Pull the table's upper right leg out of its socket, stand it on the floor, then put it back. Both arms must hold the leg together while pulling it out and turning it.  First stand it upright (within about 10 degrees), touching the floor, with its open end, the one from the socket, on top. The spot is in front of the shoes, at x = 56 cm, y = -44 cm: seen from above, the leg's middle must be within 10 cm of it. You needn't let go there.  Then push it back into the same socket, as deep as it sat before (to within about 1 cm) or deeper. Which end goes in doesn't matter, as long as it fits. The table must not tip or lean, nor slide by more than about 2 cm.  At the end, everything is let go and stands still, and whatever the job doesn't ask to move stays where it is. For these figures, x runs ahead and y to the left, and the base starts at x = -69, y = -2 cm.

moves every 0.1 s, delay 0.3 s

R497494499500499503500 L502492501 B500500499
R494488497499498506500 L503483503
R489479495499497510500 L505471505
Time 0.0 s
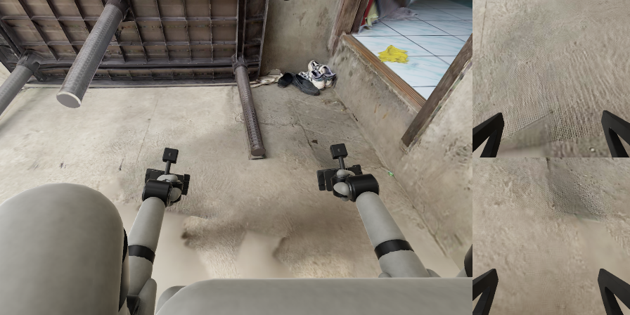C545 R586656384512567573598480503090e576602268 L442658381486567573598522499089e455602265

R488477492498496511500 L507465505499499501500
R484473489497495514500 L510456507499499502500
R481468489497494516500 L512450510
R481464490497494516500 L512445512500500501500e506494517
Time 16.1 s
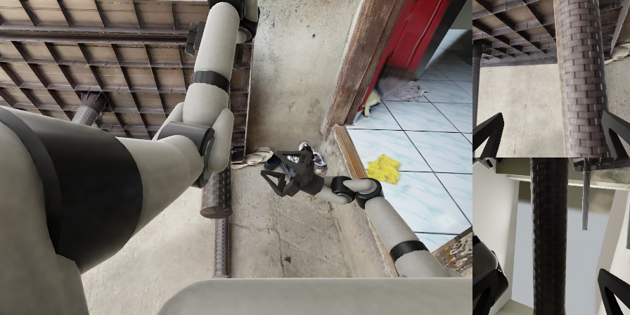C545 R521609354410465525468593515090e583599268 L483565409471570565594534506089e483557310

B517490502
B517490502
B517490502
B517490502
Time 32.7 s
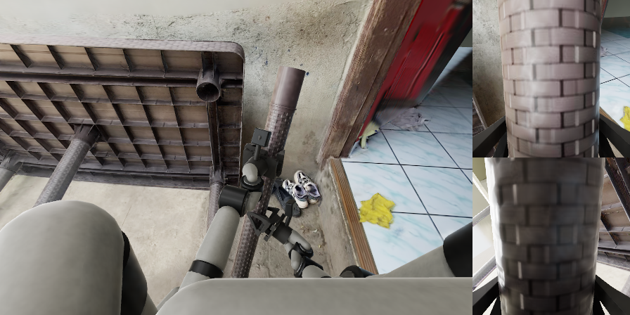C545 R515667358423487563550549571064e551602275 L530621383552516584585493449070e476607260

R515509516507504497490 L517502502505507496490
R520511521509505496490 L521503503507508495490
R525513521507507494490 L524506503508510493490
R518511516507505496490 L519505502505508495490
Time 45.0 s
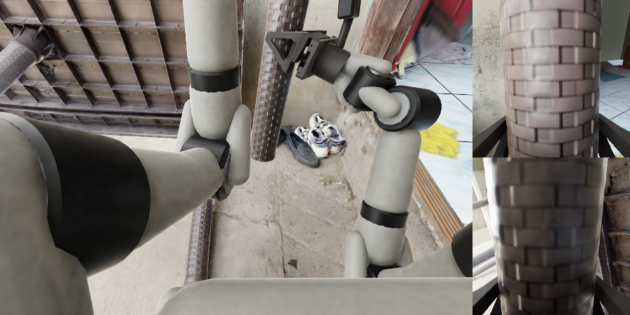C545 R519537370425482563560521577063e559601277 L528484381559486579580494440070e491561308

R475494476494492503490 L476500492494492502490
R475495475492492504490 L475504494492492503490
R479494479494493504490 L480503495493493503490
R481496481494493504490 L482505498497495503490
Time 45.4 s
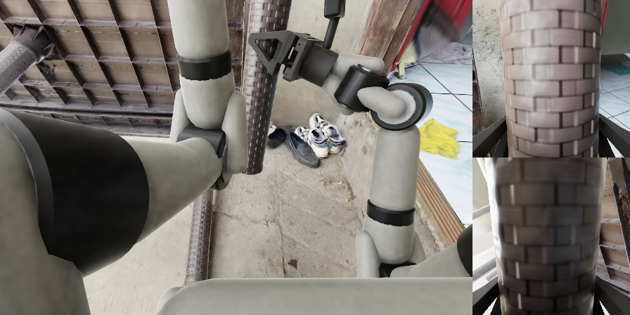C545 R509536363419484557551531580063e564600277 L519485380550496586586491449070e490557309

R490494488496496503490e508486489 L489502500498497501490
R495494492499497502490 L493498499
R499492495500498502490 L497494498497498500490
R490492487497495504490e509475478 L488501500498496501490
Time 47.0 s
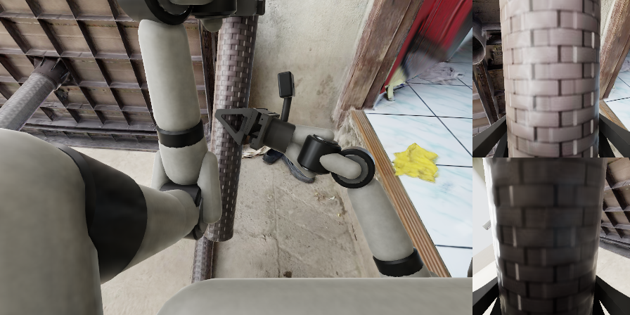C545 R494567349411490546534552578063e578604260 L504522378534518592594490467070e480579300

R490491488495495504490e500462484 L489499498493495502490e495479483
R490489486494495505490e499462485 L488501498491495503490e494478482
R486488483492494506490e497462486 L484505499492495503490e492478481
R489490487494495505490e498461487 L487500498491495502490e495475483
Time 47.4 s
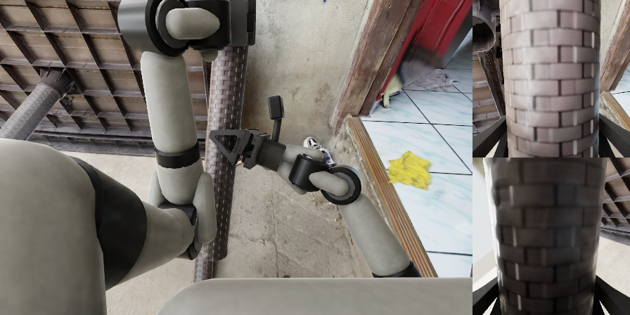C545 R490578345410491542529559575063e579604255 L499536378529526592596490472070e478586295

R489488486493495506490e497462488 L485503499492495503490e495475482
R493485490496497506490e497461489 L491498498492496502490e497472485
R489487487493496506490e494462489 L486503499489494503490e496472484
R486487484489494508490e491463491 L481510500489493504490e494472483
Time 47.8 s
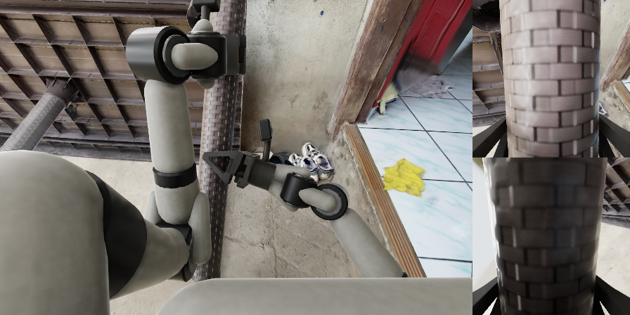C545 R485589340408493537523567570063e579604252 L494551378523536590597491479070e476591289

R489489488492495506490e492463492 L485505499489495504490e495470485
R488488487491495507490e490463492 L484506499488494504490e495469486
R485484486488494508490e487464494 L479511500488493505490e495468487
R489484491491496507490e488463495 L485505499489494504490e498467489
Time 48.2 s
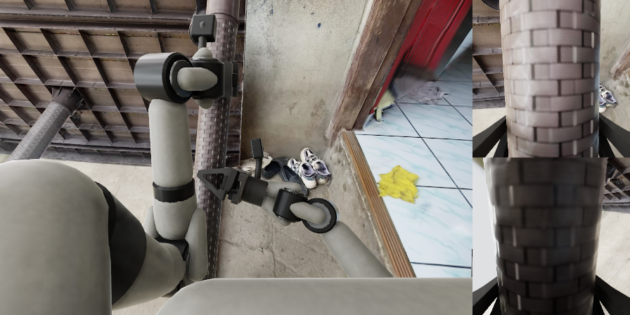C545 R481600335406492533516576563063e579605250 L489566378516547587599494486070e475595284

R489485490491496507490e488463495 L484503499488494504490e498465490
R493485494494497506490e490465496 L488500500491496503490e499467493
R492485494493497507490e489466498 L486502500490495503490e499466494
R491484494492497507490e489468500 L485503500491494504490e501468495
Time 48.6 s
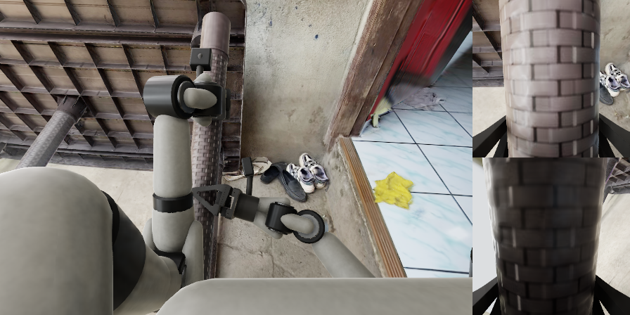C545 R477610331404491527508584553063e576606249 L484583378507559580600498493070e473598280

R491484494491497507490e489472501 L486504500491495504490e501471497
R494484497494498505490 L489498501495496502490
R495484500495499505490 L491496502496496502490
R496486501495499505490 L491499503496496503490
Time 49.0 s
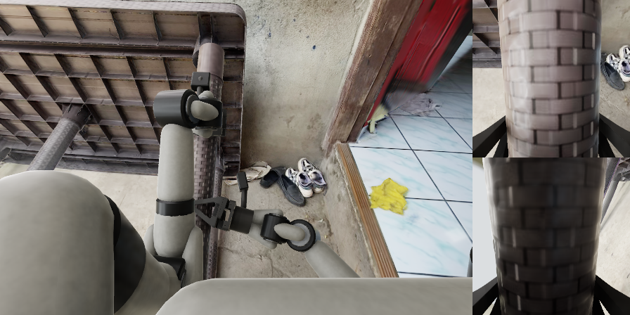C545 R474619327403489524500590544063e574607249 L479598378500570572600503498070e473600279

R497486501495499505490 L492499504496496502490
R498485503496499504490 L493496504498497501490
R500485506497500504490 L496494505499497501490
R501484508498500504490 L498492506
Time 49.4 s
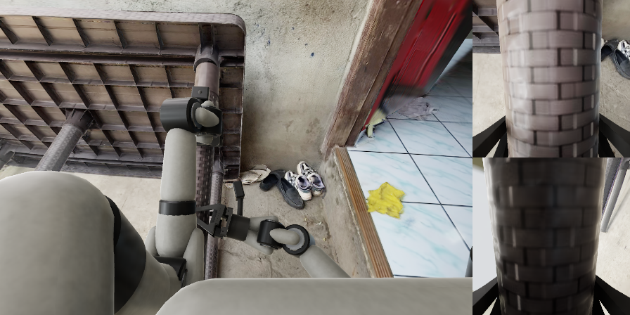C545 R472624325403487521495593536063e571607249 L476608377495576565600506501070e473600278

R503481510499501504490 L500489508500498501490
R502483510500501504490 L500489507
R501486508501501504490 L499491505
R500488507501501503490 L499492504
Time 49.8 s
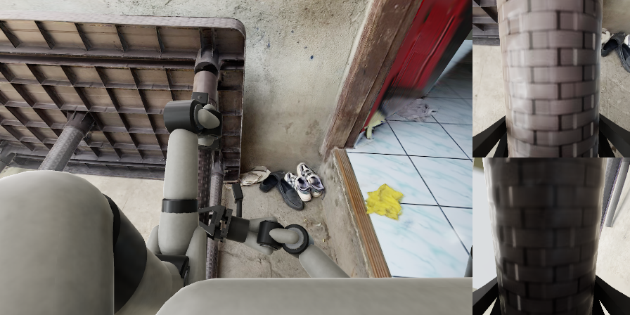C545 R472625325403487520494595531063e571607250 L475612378492579561600508503070e474599279

R501489506501501503490 L499493503
R501489506501502503490 L499493503
R501489506501502503490 L499493503
R501489506501501503490 L499494503
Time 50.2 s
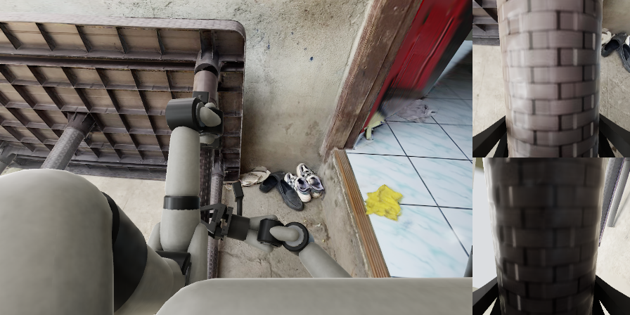C545 R472625326403487519493595530063e571607252 L475612379491579560600508504070e475598281

R501489505500501503490 L499494503
R501489506501502503490 L500494503
R501489506501502503490 L499494503
R501489506500502503490 L499494503
R501489505500501503490 L499494502
R501490506501502503490 L499494502
R501489506501502503490 L500495502
R501489505500501503490 L499495502
R501490505500501503490 L499495502
R501489506501502503490 L499495502
R501489506501502503490 L499495502
R501489506501502503490 L499495502
R501489505500501503490 L500495502
R501490505500501503490 L500495502
R501489506501502503490 L500495502
R500490505501502503490 L500496502
R500490505500502503490 L501496502
R503483513500501503490 L503489510
R505476521500501503490 L505482517
R503476526501502503490 L504481522
R501480525501502503490 L501486522
R500486522500501503490 L499492519
R500488520500501503490 L499494517
R499487517501501503490 L500494514e508494510
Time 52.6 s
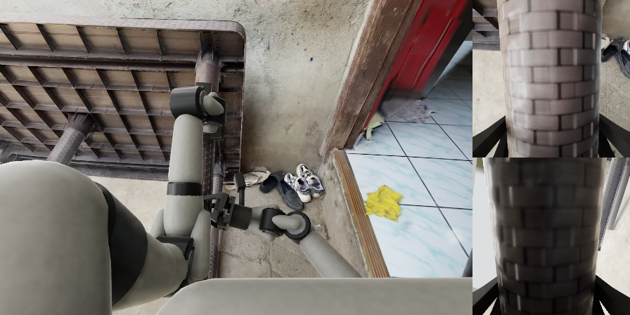C545 R473622332403486520493595531063e570607256 L476608385491579561600508504070e476595286

R500487515501501503490 L500494511e510495508
R500489511500501503490 L500496507
R500492509500501503490 L500499505
R500494508500502503490 L500500505
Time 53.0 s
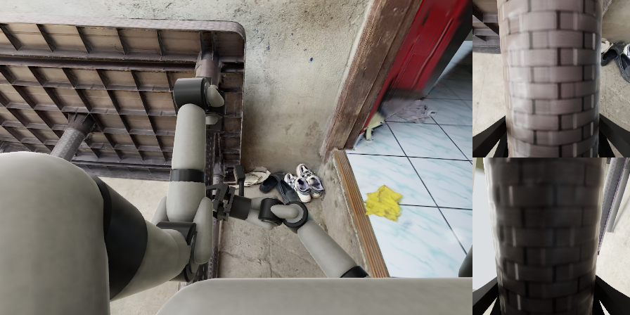C545 R473621338403487520493595531063e568606261 L476607391491579561600508504070e477591290

R501493508501502503490 L501500504
R500493507501501503490 L501499504e507501501
R500494506501501503490 L500500504e508501501
R500488504499501503490 L500498501499500500490
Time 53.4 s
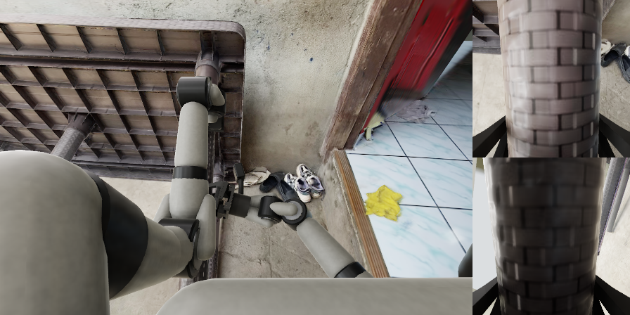C545 R473622339403486519493595530063e568605262 L476608392491579561600508504070e478590291

R500482502497501503490 L501496500497500500490
R500474500495501503490 L500491499495500500490
R501472500494502503490 L501489499494500500490
R501478501496502503490 L502492499496500500490
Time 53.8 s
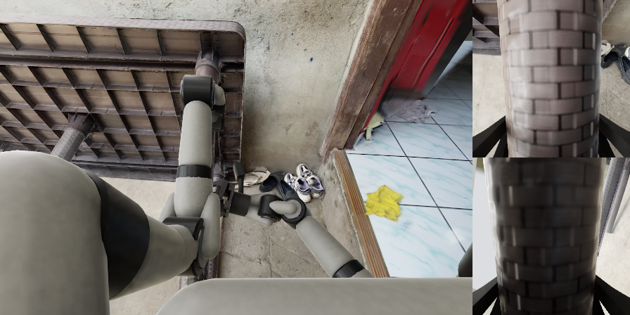C545 R473621340403486519493595530063e567605263 L476608393491579561600508504070e479589291

R499477500496501503490 L500492499496501500490
R499472500495501503490 L499491498494501500490
R500468501495501503490e493478496 L499487498494500500490
R500468501495501503490 L499487498494500500490
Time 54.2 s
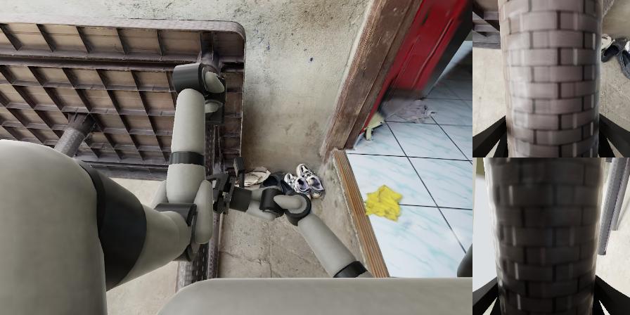C545 R473615340403488521493597524063e567605261 L476605393491582556600508504070e477585295

R500477502497501503490 L500490499497500500490
R500484503499501503490 L500493500
R501490504
R501491504
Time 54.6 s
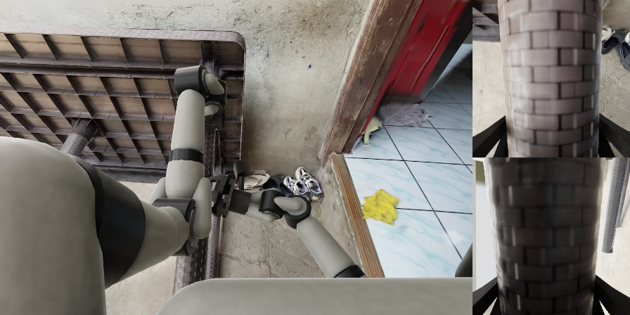C545 R473617339403489522493598518063e566607260 L476610393491586550600509503070e476585296

R501491504
R501491504
R501491504500501503490
R501491504
R501491504500502503490
R501491504500501503490
R501491504
R501491504500501503490
R501491504500501503490
R501486507499501503490 L501496503499500500490
R500482510498501503490 L501494507498500500490
R500480512498501502490 L502491510497500500490
R500480514 L502491511
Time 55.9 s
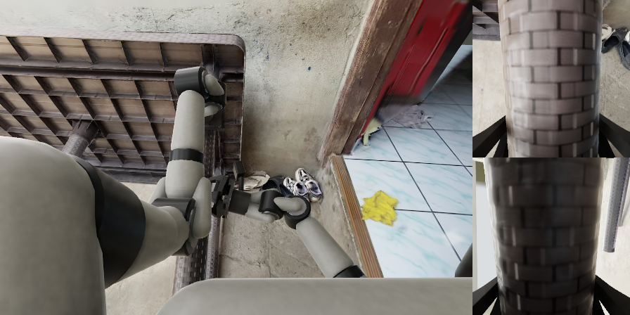C545 R473617339403489522493598517063e565607260 L476611393491586550600509503070e476583297

R500484516 L501493513
R501488517 L502495514
R500488517 L502495514
R500488516 L501495512e510484509
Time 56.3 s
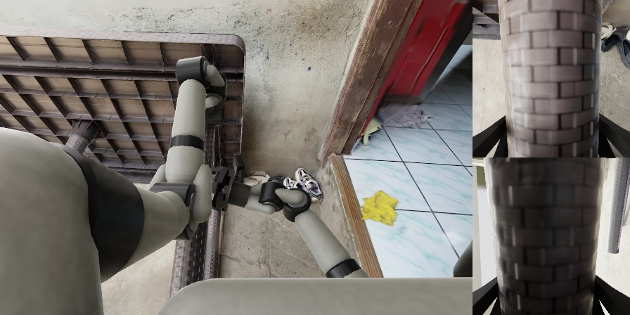C545 R473613342403490522492599514063e563606262 L476609397490588547600509503070e476578301

R500489512 L501495509e512487507
R500490510 L502497506
R500491510 L501497507
R500491510 L501497507
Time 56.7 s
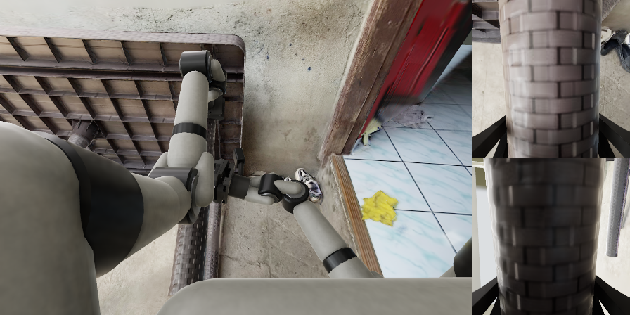C545 R473612347403490522493599513063e562605267 L476608402491588547600509503070e477573304

R500492510 L501498506
R501494510 L501499506
R501494507 L501499504e508496502
R500493504 L501498501e508499500
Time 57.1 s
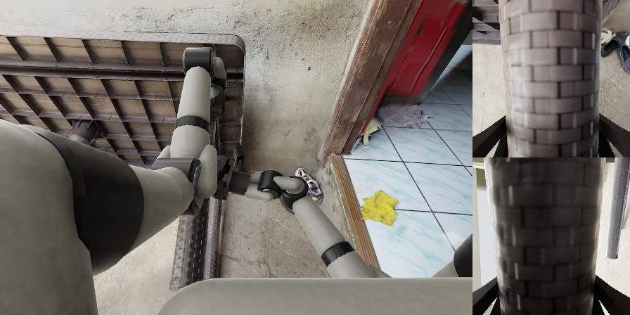C545 R473612350403490522493599513063e562604269 L476608404491588547600509503070e479570306

R500493502 L502499499
R501494502
R501494503
R501494503
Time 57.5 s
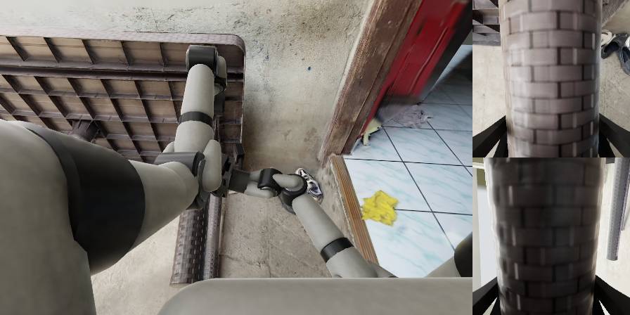C545 R473612351403489522492599514063e562603271 L476608406491587548600509503070e480568306

R501494502
R501493502
R501493503
R501494503
R501494503
R501494503
R501494503
R501494503
R500494502
R500504503502501502527 L501506501501500500521
R500515504503501502527 L501514502502500500521
R501514504502501499524 L501511502502501500518
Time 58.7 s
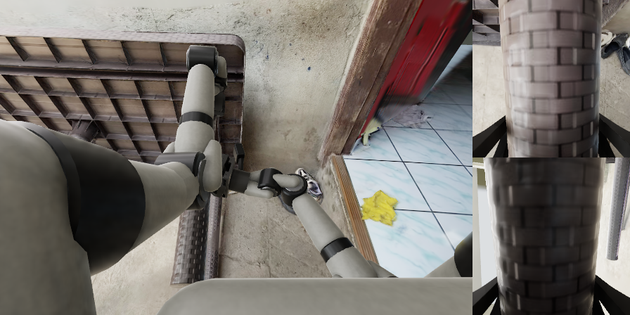C545 R473612351403489522492599514063e562603271 L476608406490587548600509503070e481568306

R501511501500500497505 L496510497
R506511497499500496500 L496501494
R511513494498500496500 L495494492
R522516489498500496500 L496488489499499503500
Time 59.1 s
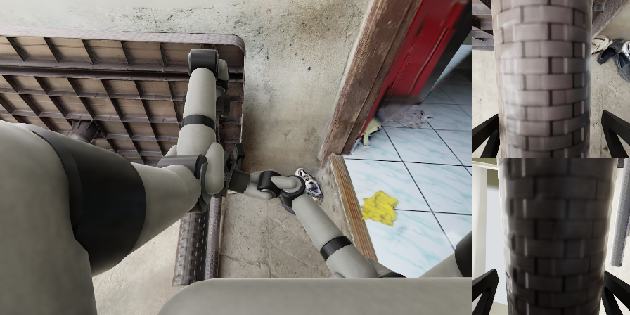C545 R473612353404483523487598518089e562603272 L477608407492586551600508503089e481569306

R530521484497500496500 L495484487500499505500
R535524480497501497500 L498481489503499508500
R534523477497500498500 L500481492505499510500
R527522480497500498500 L499489493504499509500
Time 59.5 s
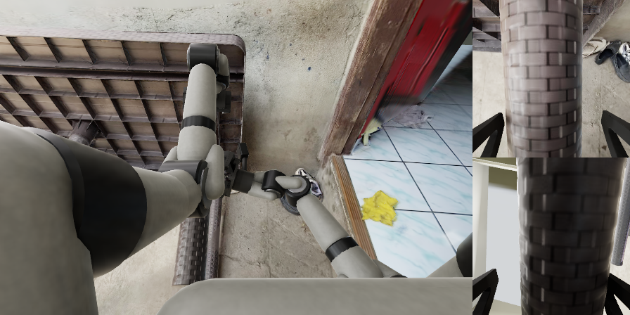C545 R477612352404483522487597519089e565603270 L478603405492585552600508503089e482571305

R522521483497501498500 L501493493503499509500
R519517483 L500496493503499509500e510510492
R518518485498500498500 L501497493503500508500e510509492
R515517487 L503499494502500505500
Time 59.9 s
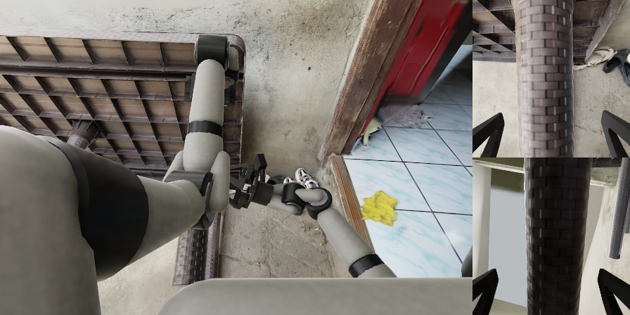C545 R488615345404481523485597518089e572604263 L480594403484579559598517504089e484575302

R510515490498500497500 L500502495500499504500
R509515490498500497500 L499502496500500504500
R508515490498500498500 L499501496501500505500
R509516491498501497500 L498501495501499506500
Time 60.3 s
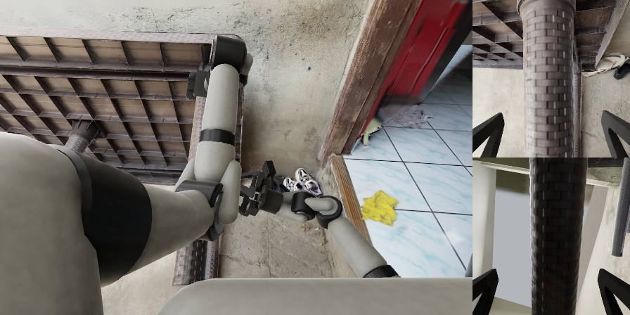C545 R493617342405479523483597518089e576605259 L482591401478574563597524506089e487578300

R508515491498501497500 L495503495500499506500
R509515491498500497500 L497503496500499505500
R508515493498500497500 L497501497501499505500e504504495
R506514495498501496500 L495504497500499504500
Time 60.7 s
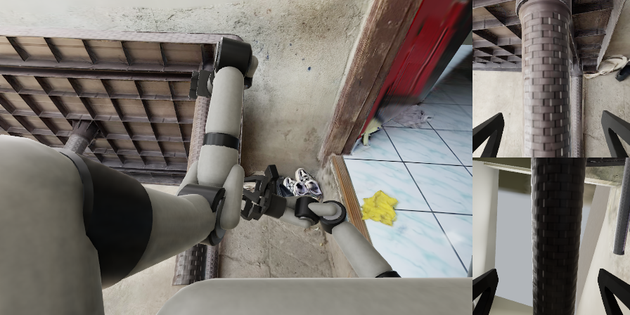C545 R495618339405477523481597518089e577605256 L483589400476572565596527506089e488579299

R504513495498501496500 L500504499
R503513496498500496500 L499504499
R503513497498500495500 L499504499
R503513498498500495500 L499504499
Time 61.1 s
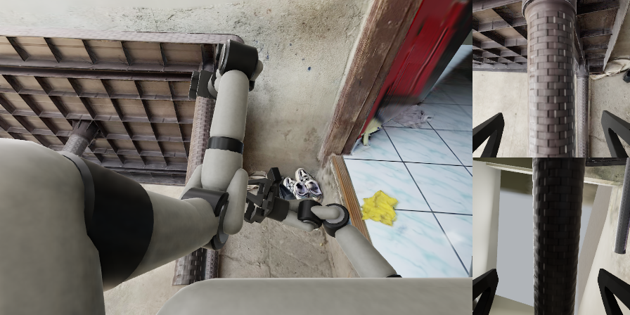C545 R497618338406476523480596518089e578605255 L483589400472570565595531508089e489580298

R503514497498501496500 L499503499
R503513497498501496500 L499503499
R503513498498500495500 L498503499
R503513498498500495500 L497503499
R503513497498500496500 L498503499
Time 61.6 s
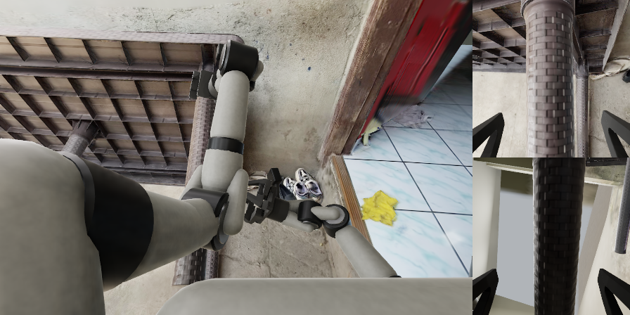C545 R497618337406476523480596518089e578605255 L483589399472570566595531507089e489581298

R503513497498501496500 L498502500
R503513497498501496500 L498502500
R503513497498500495500 L498502500
R503513497498500495500 L498501500
R503513497498500496500 L498501500
R503513498498501495500 L497501499
R503513498498501495500 L498502499
R503513497498500496500 L498502499
R503513497498500496500 L498502499
R503512497498500496500 L498502500
R503512497498500496500 L498502500
R503513497498500496500 L498501500
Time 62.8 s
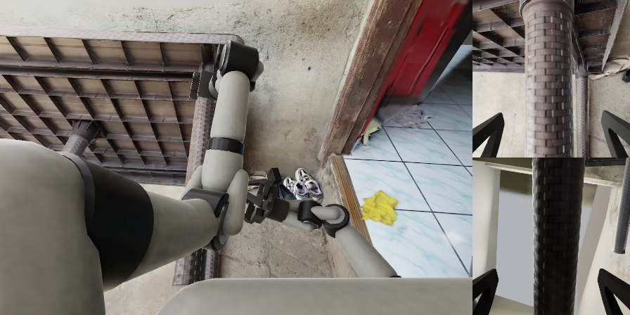C545 R497618337406477523480596518089e578605255 L483589399472570566595531507089e489581298

R503513497498501496500 L497501500
R503512497498501496500 L497501500
R503513497498500496500 L498501500
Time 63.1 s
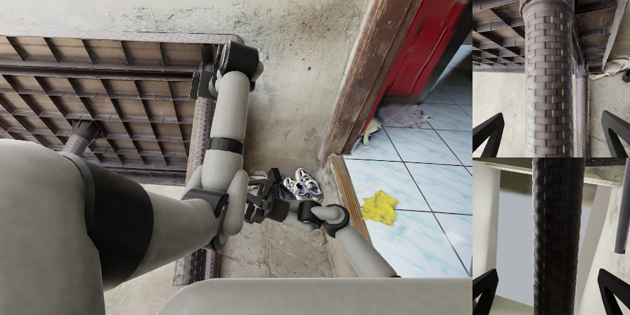C545 R497618337406477523480596518089e578605255 L483589399472570566595531507089e489581298

done
